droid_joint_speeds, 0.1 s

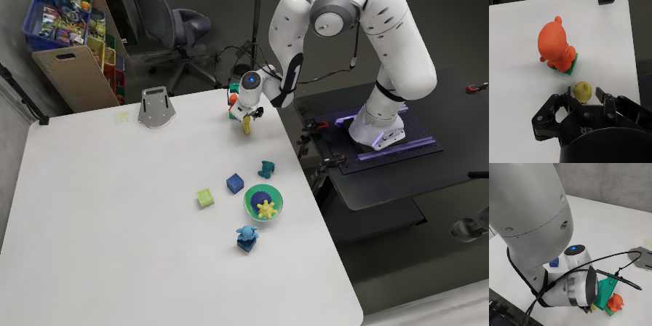R joints -18 43 -15 -126 -51 171 -58, 430 -294 50, -5 -31 -95, -99 17 0, 64. Camera 679 550 1040, -15 -52 -84, -96 27 0

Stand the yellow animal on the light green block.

[0.00, 0.00, 0.00, 0.00, 0.00, 0.00, 0.00, 0.72]
